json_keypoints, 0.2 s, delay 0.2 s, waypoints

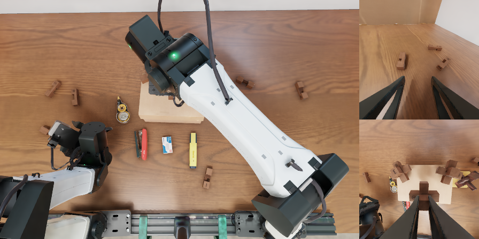R 369 27 198, 32 5 -95, -3 -100 -7, 18. L 277 356 51, 53 73 -42, 84 -53 14, 52. Camera 145 4 705, 25 1 -97, 0 -100 -1
{"right": {"points": [331.0, 20.3, 311.9, 369.5, 45.5, 199.4, 368.4, 8.1, 196.9]}, "left": {"points": [212.6, 267.8, 101.8, 306.7, 336.9, 56.3, 246.5, 375.1, 46.6]}}

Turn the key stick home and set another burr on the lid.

{"right": {"points": [330.6, 20.9, 311.7, 369.2, 36.7, 198.8, 368.6, 16.8, 197.6]}, "left": {"points": [200.9, 281.1, 87.8, 287.0, 358.5, 40.0, 224.6, 393.6, 38.1]}}
